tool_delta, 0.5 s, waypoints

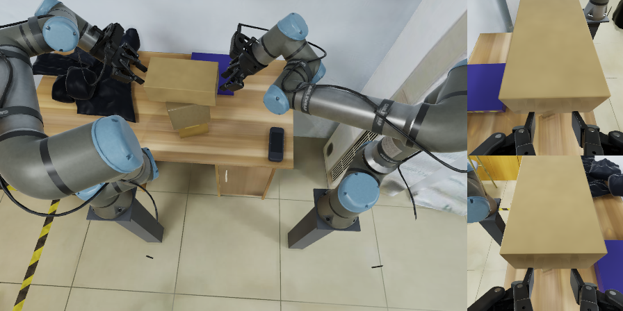R -17 760 650, -64 77 6, 9 0 100, 51. L -297 760 673, 64 77 -5, -8 0 -100, 50. Camera 1065, 2 90 44, 100 -2 0

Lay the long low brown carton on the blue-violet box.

R505499514500500500499 L507500514499500501501
